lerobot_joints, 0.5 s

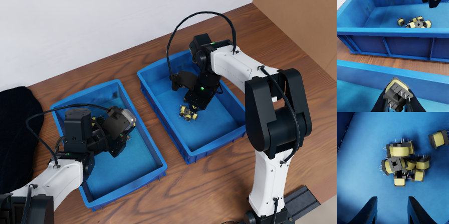R joints -8 112 84 -57 -10 -40, 382 -286 90, 11 15 -98, 52 -85 -7, 25. L joints -28 114 63 15 35 34, 394 -72 117, 32 -81 -49, -95 -26 -19, 14. Camera -16 12 834, 47 -24 -85, -46 -89 0
{"right_j1.pos": -8.5, "right_j2.pos": 112.3, "right_j3.pos": 83.9, "right_j4.pos": -57.4, "right_j5.pos": -9.5, "right_j6.pos": -39.5, "right_grip.pos": 27, "left_j1.pos": -27.8, "left_j2.pos": 113.7, "left_j3.pos": 63.5, "left_j4.pos": 14.7, "left_j5.pos": 34.6, "left_j6.pos": 33.6, "left_grip.pos": 15}

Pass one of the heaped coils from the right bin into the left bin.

{"right_j1.pos": -7.8, "right_j2.pos": 111.5, "right_j3.pos": 80.2, "right_j4.pos": -53.0, "right_j5.pos": -6.8, "right_j6.pos": -42.0, "right_grip.pos": 27, "left_j1.pos": -27.1, "left_j2.pos": 113.7, "left_j3.pos": 58.0, "left_j4.pos": 16.0, "left_j5.pos": 28.5, "left_j6.pos": 38.7, "left_grip.pos": 9}
